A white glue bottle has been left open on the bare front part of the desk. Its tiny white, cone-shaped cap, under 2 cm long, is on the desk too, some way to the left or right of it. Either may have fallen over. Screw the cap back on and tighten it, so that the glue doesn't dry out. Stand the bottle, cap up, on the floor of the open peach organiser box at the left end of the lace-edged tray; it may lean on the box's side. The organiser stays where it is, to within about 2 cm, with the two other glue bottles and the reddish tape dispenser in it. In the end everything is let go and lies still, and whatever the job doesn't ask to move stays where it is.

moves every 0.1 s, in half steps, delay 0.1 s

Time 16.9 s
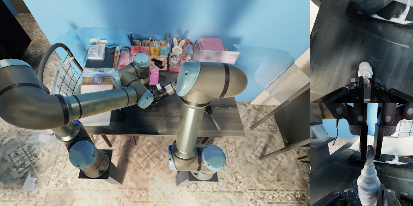C559 R485737389414542470468500595035 L487720390500600500467500595012

L500502500
L500504500
L500504500
L500506500
L500504502
L500506502
L500506502
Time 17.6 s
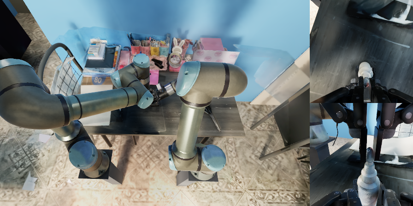C559 R485737389414542470468500595035 L487721390500600500467500595012

L500504500
L500504500
L500500500
hold
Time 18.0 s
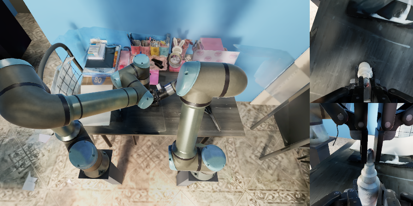C559 R485737389414542470467500595035 L487721390500600500467500595012

hold
hold
L500500500
L500502500
hold
L500504500
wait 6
L500504500
L500506500
L500506500500520500490
L500504500500540500490
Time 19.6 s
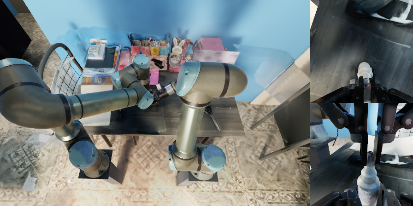C559 R485737389414542470468500595035 L487722390500600500468500595012

L500504500500556500490
L500504498500554500490
L498504498500554502490
L498504498500554502490
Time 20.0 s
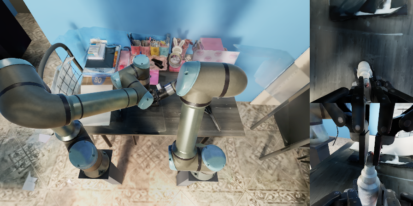C559 R485737389414542470467500595035 L488722390501600501500499600012

L498502500500556502490
L498502500498556500490
L498502500498554502490
L498502500498554500490
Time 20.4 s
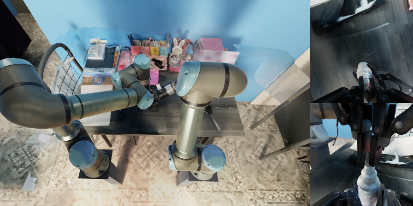C559 R485737389414542470468500595035 L488722390500600501534499594012

L500502500500554502490
L500502500500554500490
L498502500500554500490
L498502500500554500490
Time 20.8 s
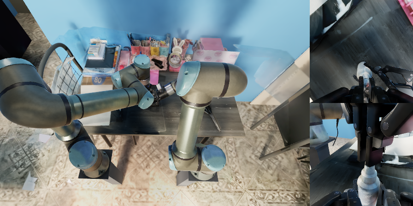C559 R485737389414542470468500595035 L488722390500600500564500577012

L498502500500554500490
L498502500500554502490
L498502500500556502490
L498502500500556502490
